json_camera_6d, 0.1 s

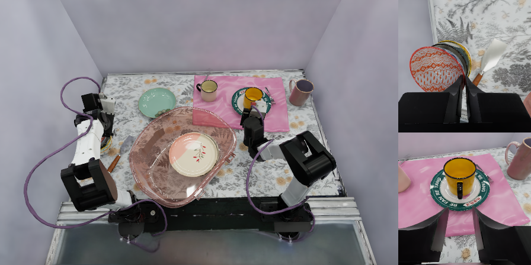R 242 -83 1028, 21 -76 61, 98 17 -13, 42. L -397 4 959, -22 4 97, 97 11 22, 3. Camera 952, -3 -51 -86
{"right": {"position": [0.242, -0.083, 1.028], "rotation": [0.001, -0.628, -0.779, 0.977, 0.167, -0.133], "gripper": 0.042}, "left": {"position": [-0.397, 0.004, 0.959], "rotation": [0.097, -0.993, 0.062, 0.970, 0.108, 0.218], "gripper": 0.003}}

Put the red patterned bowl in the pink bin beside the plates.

{"right": {"position": [0.242, -0.083, 1.028], "rotation": [0.001, -0.627, -0.779, 0.977, 0.168, -0.134], "gripper": 0.042}, "left": {"position": [-0.400, -0.022, 0.922], "rotation": [0.108, -0.993, 0.043, 0.963, 0.115, 0.243], "gripper": 0.000}}
